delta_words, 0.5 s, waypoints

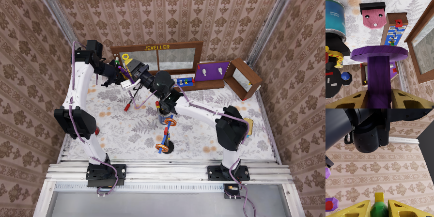R -165 525 523, -75 -29 59, 14 -95 -29, 14. L -203 658 562, 64 74 23, -19 -13 97, 20. Camera 947, -3 86 50, 100 4 0

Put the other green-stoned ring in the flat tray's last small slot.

R right 8 up 21 near 7 tipaway 2 cw 1 tipleft 2 close 14 L down 4 tipnear 1 close 20
